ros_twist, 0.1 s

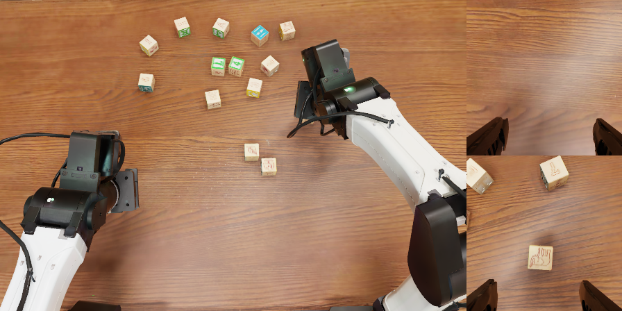R 418 -148 120, 48 -4 -88, -14 -99 -3, 57. L 252 234 143, 41 5 -91, 5 -100 -3, 55. Camera 29 28 909, 33 -1 -94, -2 -100 0

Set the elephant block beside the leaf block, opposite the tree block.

right_twist: {linear: {x: 0.049, y: 0.019, z: -0.084}, angular: {x: 0.02, y: 0.11, z: -0.03}}
right_gripper: {position: 0.056}
left_twist: {linear: {x: -0.001, y: 0.002, z: -0.013}, angular: {x: 0.01, y: 0.04, z: 0.01}}
left_gripper: {position: 0.056}
